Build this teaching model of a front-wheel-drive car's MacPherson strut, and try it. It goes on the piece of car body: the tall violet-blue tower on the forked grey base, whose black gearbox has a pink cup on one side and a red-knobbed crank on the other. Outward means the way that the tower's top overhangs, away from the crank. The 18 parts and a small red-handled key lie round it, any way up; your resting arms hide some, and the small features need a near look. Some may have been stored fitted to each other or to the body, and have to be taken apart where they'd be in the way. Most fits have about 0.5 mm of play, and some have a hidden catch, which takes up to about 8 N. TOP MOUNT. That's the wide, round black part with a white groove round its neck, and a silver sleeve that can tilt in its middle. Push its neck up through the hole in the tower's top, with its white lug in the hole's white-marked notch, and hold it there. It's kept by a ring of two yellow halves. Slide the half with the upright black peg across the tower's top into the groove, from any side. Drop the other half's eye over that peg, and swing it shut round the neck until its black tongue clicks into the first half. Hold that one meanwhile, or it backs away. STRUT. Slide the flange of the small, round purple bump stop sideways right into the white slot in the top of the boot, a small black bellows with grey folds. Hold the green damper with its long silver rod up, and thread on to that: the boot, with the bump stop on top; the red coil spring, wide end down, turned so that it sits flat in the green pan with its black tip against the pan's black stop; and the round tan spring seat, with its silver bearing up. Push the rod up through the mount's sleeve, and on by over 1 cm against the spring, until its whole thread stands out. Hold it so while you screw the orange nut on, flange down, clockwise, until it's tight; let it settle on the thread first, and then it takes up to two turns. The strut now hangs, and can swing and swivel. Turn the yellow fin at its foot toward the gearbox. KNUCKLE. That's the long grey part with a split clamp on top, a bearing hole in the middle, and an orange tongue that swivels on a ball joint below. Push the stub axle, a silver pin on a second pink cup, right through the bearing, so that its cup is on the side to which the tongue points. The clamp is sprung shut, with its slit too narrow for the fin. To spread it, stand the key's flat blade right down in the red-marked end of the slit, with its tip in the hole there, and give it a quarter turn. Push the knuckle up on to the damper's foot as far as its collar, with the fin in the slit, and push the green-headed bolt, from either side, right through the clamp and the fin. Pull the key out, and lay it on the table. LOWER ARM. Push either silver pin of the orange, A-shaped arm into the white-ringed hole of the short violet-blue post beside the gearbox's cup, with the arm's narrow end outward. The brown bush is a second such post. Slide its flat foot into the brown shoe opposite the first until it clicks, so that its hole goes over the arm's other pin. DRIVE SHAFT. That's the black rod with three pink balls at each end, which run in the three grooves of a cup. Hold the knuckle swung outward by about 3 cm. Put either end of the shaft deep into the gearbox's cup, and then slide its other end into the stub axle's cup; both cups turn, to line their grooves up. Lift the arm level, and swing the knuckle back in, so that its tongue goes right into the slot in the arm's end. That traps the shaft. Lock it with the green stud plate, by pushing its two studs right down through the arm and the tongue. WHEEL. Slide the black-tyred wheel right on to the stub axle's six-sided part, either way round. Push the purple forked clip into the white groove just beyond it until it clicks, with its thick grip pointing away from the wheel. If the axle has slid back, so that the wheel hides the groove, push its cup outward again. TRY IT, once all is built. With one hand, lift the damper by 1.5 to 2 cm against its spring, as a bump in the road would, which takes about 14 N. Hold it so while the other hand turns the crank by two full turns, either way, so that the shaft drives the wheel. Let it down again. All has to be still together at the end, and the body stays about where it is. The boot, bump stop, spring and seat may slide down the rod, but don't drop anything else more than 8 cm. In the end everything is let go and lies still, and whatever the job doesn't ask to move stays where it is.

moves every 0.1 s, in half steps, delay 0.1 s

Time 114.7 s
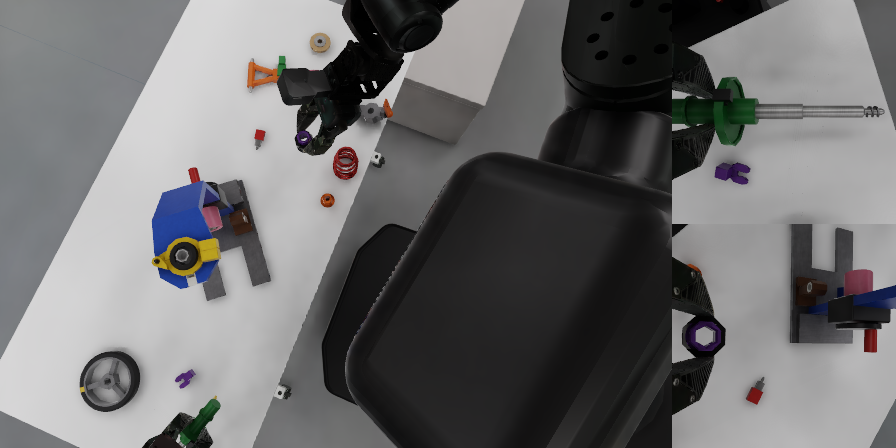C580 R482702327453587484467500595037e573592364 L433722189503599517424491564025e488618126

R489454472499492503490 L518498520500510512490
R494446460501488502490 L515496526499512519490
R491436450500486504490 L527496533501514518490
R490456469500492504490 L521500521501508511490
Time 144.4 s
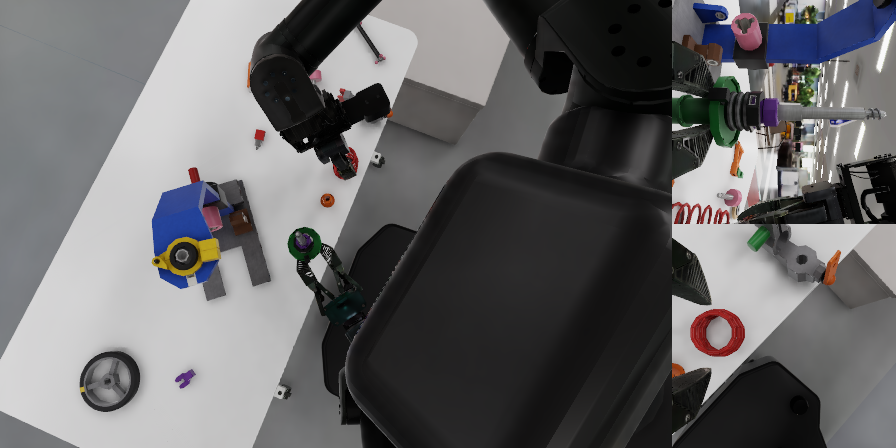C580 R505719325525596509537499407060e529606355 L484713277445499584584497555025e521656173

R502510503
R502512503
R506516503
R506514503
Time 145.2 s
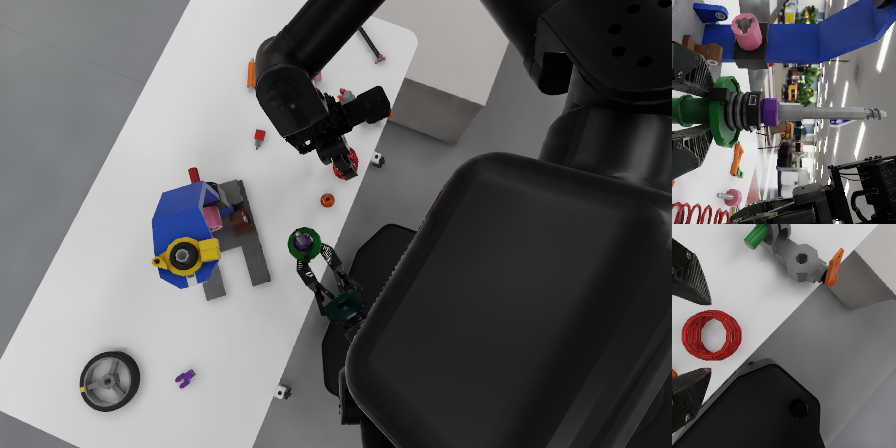C580 R506722326524597510537500407056e529606354 L484713277445499584584497555025e521656173

R501502502500500500460
R501500502500500500460
R503500501500500500460
R503500501500500500460
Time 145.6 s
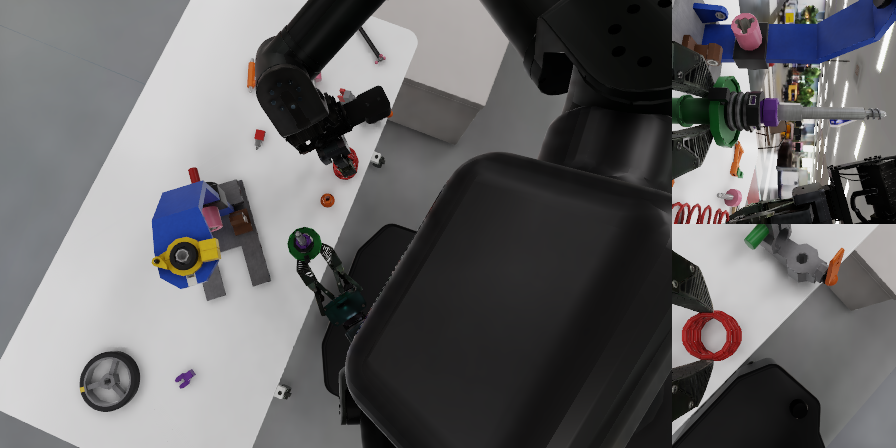C580 R506722326524597510538500407045e529606354 L484713277445499584584497555025e521656173

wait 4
R500484500
R500468500
R509440495501504502490
R517420489501510502490
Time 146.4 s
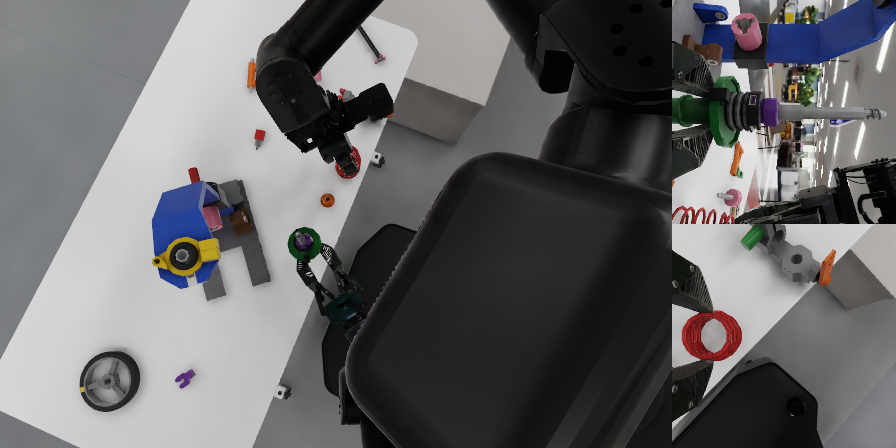C580 R508718326525596510537500407045e531604356 L484713277445499584584497555025e521656173

R533412477499520503490
R548412471499526503490
R549412461500530500490
R535412456500534500490
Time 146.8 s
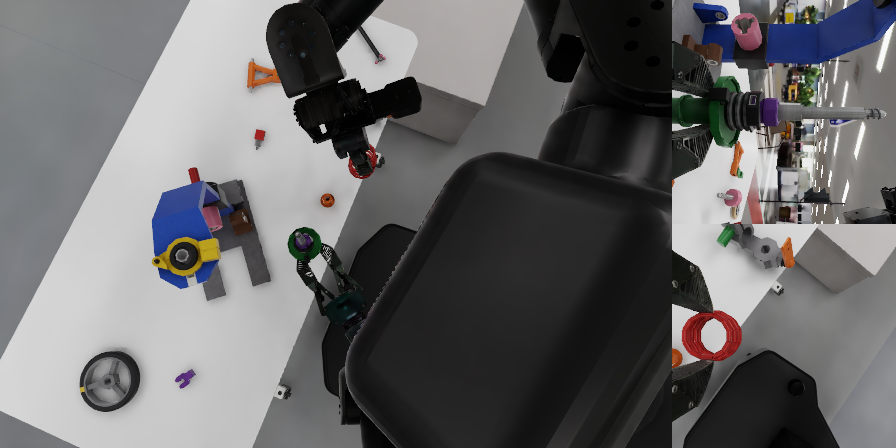C580 R516700320526596506522500402045e541597361 L484713277445499584584497555025e521656173

R511416450499536503490
R497420449501538502490
R484426447501536502490
R475430447499534503490
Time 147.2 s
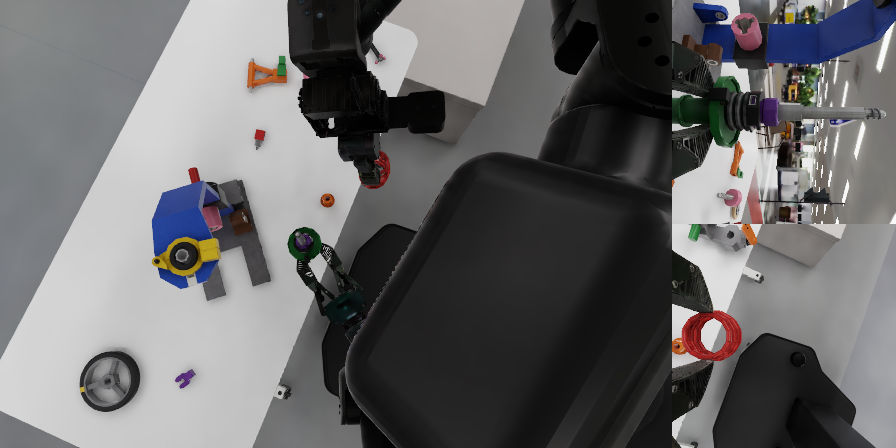C580 R518684309527596499494500400045e550591364 L484713277445499584584497555025e521656173

R471430448500536504490
R471428448502536503490
R472428445501534502490
R472428445499534503490
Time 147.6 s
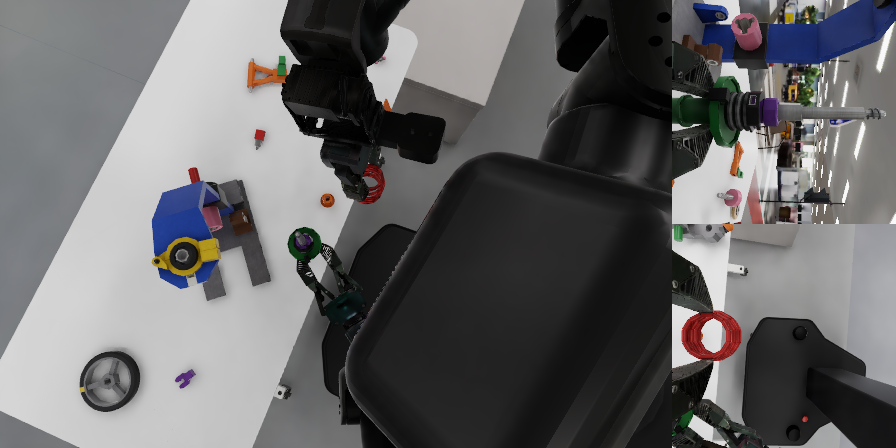C580 R514670298525596492466501406045e551587365 L484713277445499584584497555025e521656173

R472428445500534504490e483488498
R472428445502534503490
R474430441499534503490
R473430444500534504490
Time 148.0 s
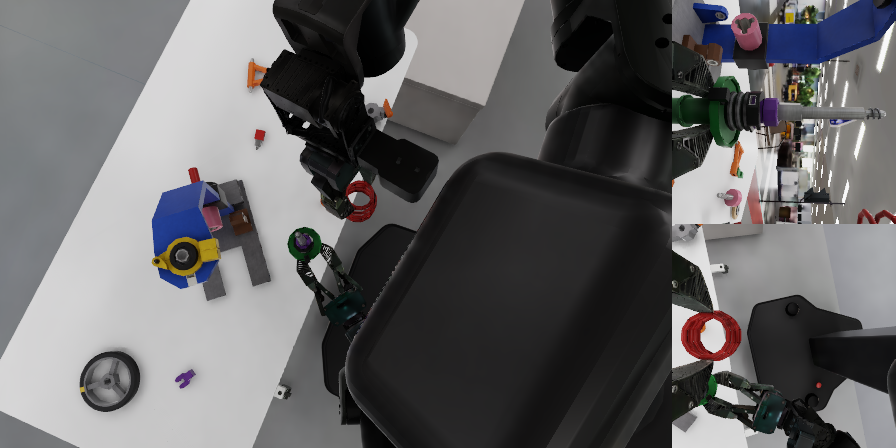C580 R509656286522596486441502419045e546584364 L484713277445499584584497555025e521656173

R470430446500534504490
R469432444500532504490
R457454455503534505490
R448474467503534505490
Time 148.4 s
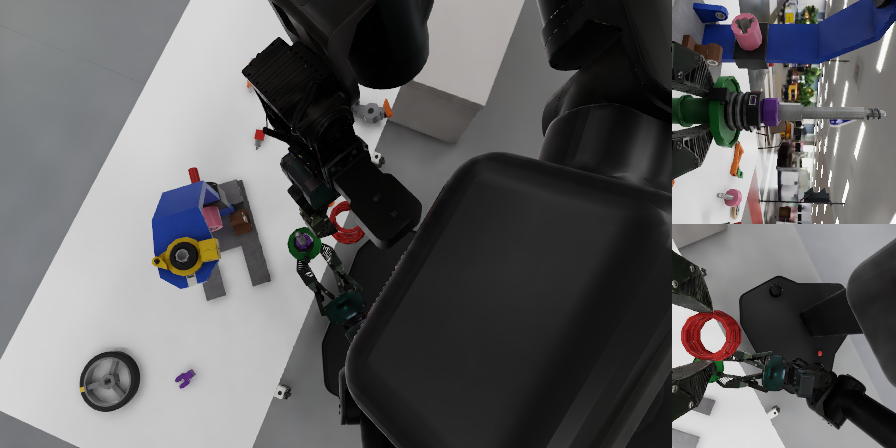C580 R503643276517597480421502439045e536578361 L484713277445499584584497555025e521656173

R446502484499528503490
R448520497499520503490
R459528504500516500490
R470524503502512499490
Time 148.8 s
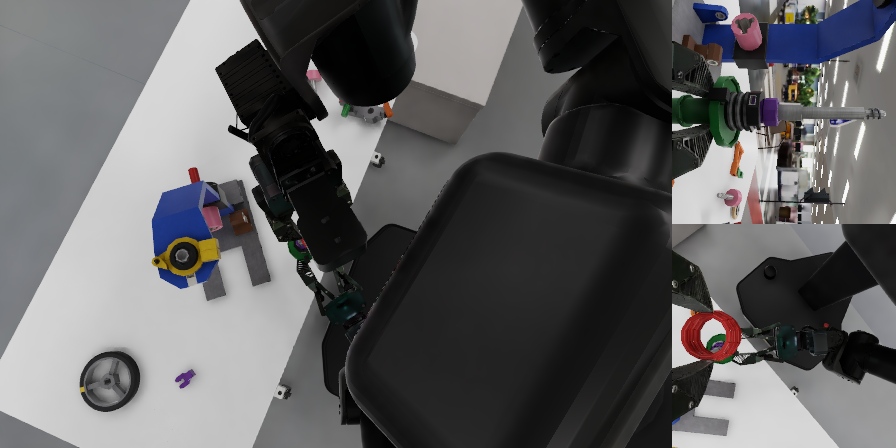C580 R492644273511597478411500455045e528577358 L484713277445499584584497555025e521656173

R480516502500510500490
R484512500500506500490
R483512503500506500490
R483512503
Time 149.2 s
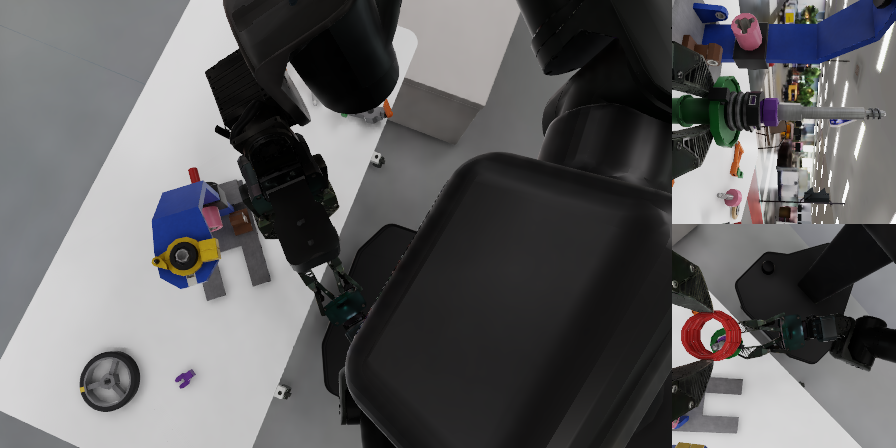C580 R488647274510597478408500461045e526579358 L484713277445499584584497555025e521656173

R487512501500504500490
R488510500500504500490
R487508501500506500490
R487508501
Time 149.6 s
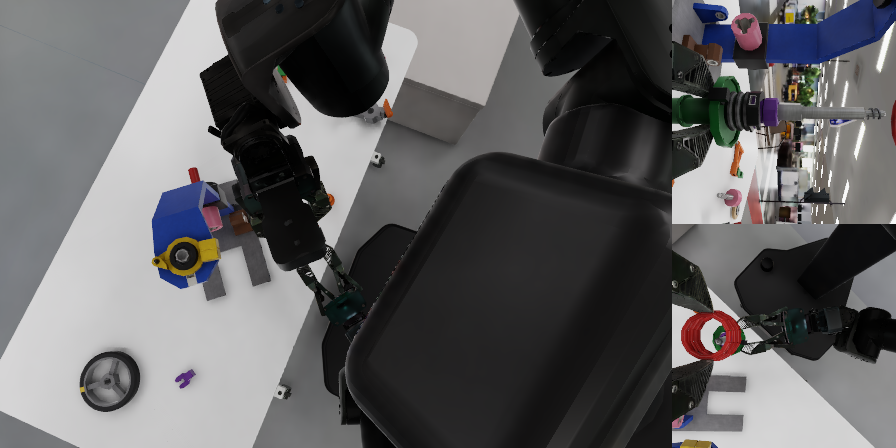C580 R485649275509597478407500464045e525580357 L484713277445499584584497555025e521656173

R491508500
R496504500
hold
hold
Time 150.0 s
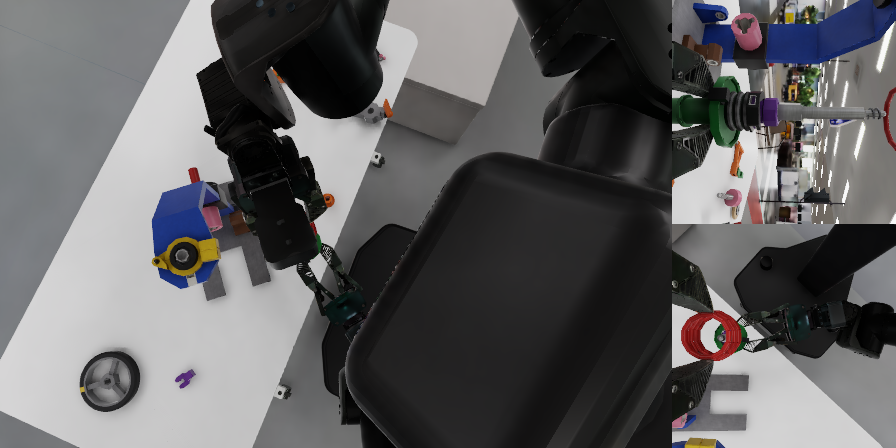C580 R484651275509597477406501465045e525581357 L484713277445499584584497555025e521656173

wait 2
R496504497498502501490
R494510497
R497530499
R498548501500502500490
R504558500
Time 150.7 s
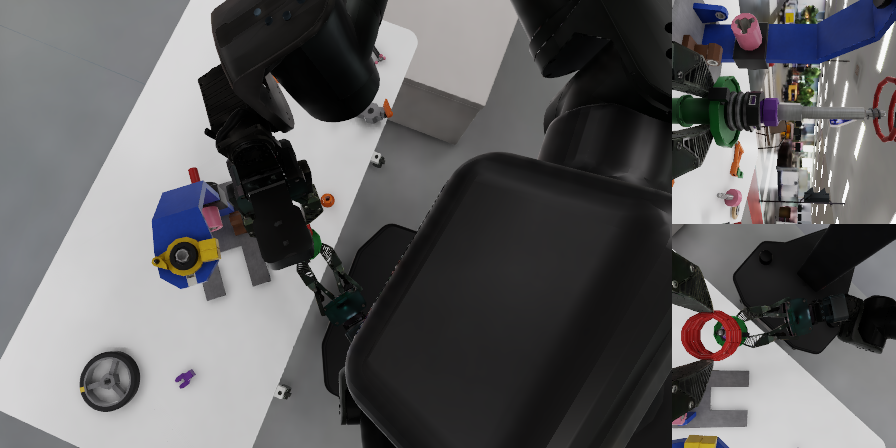C580 R482655275507597477406499466045e525582357 L484713277445499584584497555025e521656173

R506560499
R506560499
R507556501
R506536499
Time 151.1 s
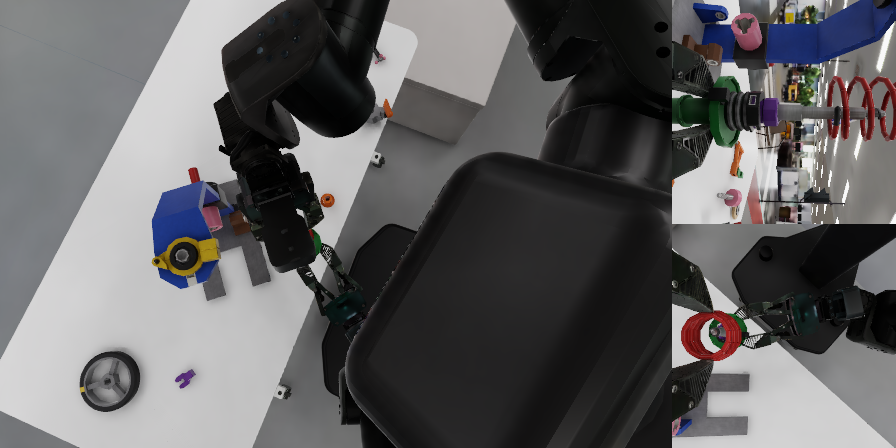C580 R482666275507597477406499467045e525587357 L484713277445499584584497555025e521656173

R504530500
R500528500
R504528500
R503524498
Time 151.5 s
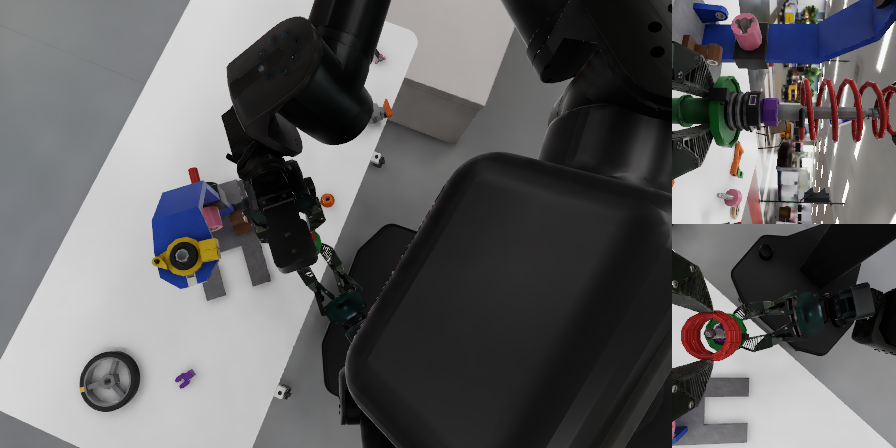C580 R483672275508597477406499467045e525590356 L484713277445499584584497555025e521656173

R502518499
R502514499
R500514500
R502516499e503518498
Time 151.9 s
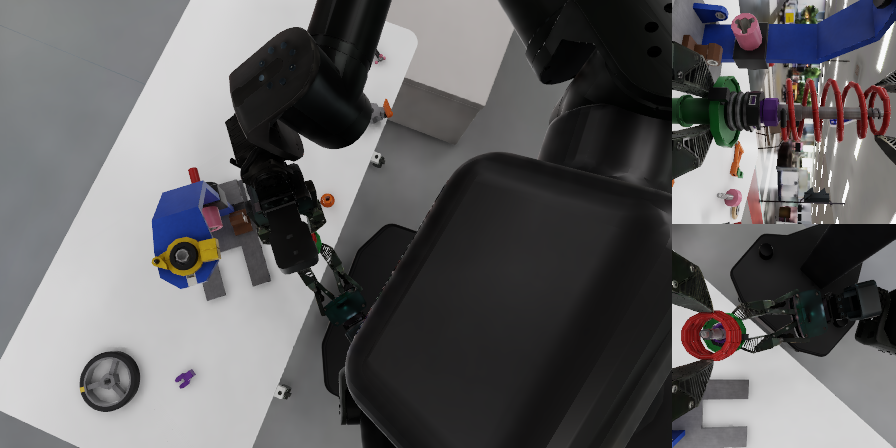C580 R483676275508597477406499467045e525592356 L484713277445499584584497555025e521656173

R502516499e503518498
R503510498
hold
hold
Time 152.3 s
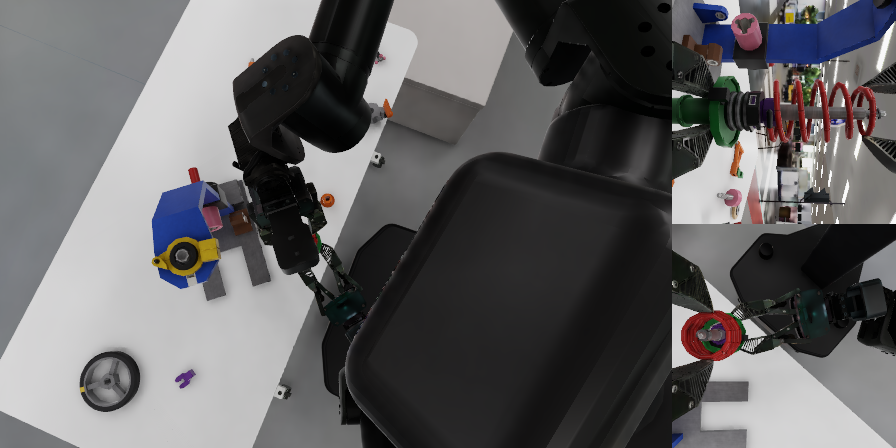C580 R483678275508597477406500467045e525594356 L484713277445499584584497555025e521656173

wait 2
R500504500500498500490
R502508499499494498490
R504518500499492498490
R504524503500492500490
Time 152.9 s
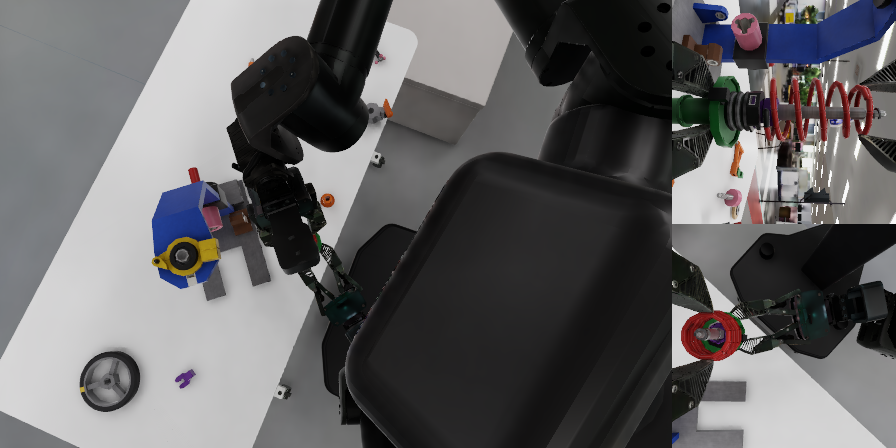C580 R483680275509597476407499464045e525594356 L484713277445499584584497555025e521656173

R505528502
R503526501
R503518498
R502514499
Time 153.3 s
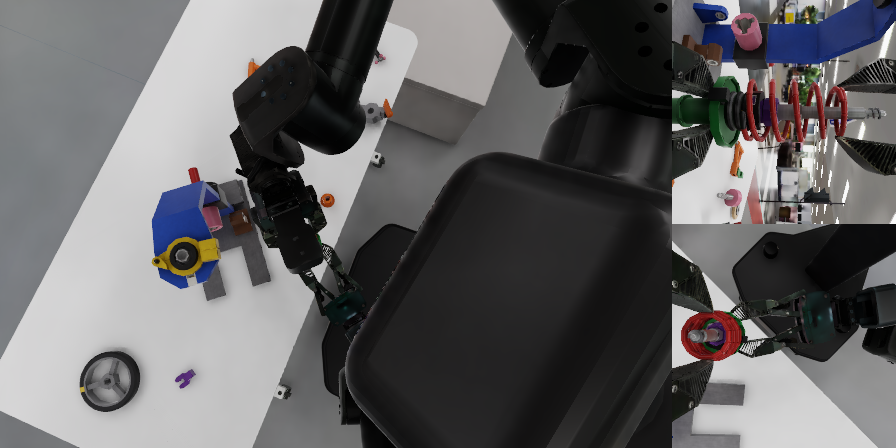C580 R483684275509597477408499461045e525596355 L484713277445499584584497555025e521656173

R500514500
R503516501
R503512501
R502512499
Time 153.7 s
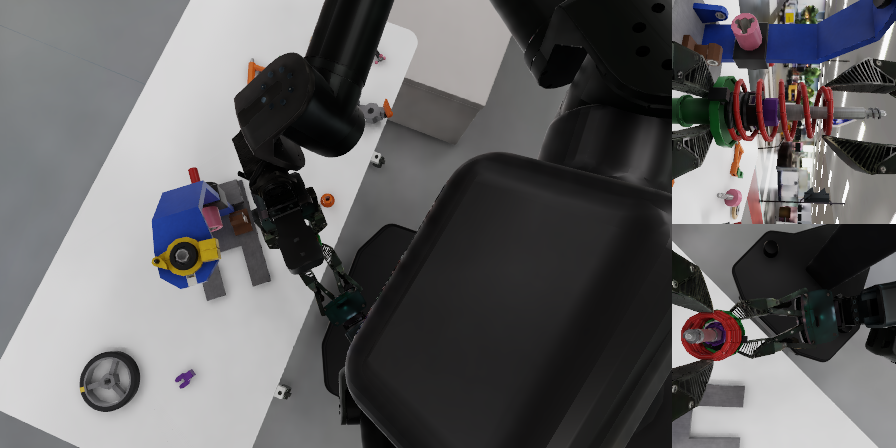C580 R484687275509597477408499462045e525597355 L484713277445499584584497555025e521656173

R500512500500502500490
R502508499499506498490
R503504501499510498490
R503502501500510500490
